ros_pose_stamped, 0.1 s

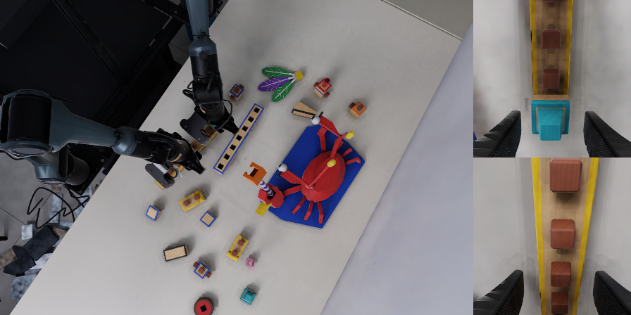R 220 -88 27, 4 25 -97, -99 16 0, 52. L 236 25 50, 0 0 -100, -99 16 0, 52. Camera 453 -195 964, -12 18 -98, 84 55 0
right_pose: {position: {x: 0.2204, y: -0.0885, z: 0.0268}, orientation: {x: -0.643, y: 0.755, z: 0.081, w: 0.098}}
right_gripper: {position: 0.0522}
left_pose: {position: {x: 0.2356, y: 0.0247, z: 0.0498}, orientation: {x: 0.648, y: -0.762, z: -0.001, w: 0.000}}
left_gripper: {position: 0.0516}

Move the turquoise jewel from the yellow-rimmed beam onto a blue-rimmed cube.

right_pose: {position: {x: 0.2173, y: -0.0883, z: 0.0182}, orientation: {x: -0.646, y: 0.753, z: 0.088, w: 0.091}}
right_gripper: {position: 0.0517}
left_pose: {position: {x: 0.2375, y: 0.0245, z: 0.0421}, orientation: {x: 0.653, y: -0.758, z: 0.000, w: -0.005}}
left_gripper: {position: 0.0512}
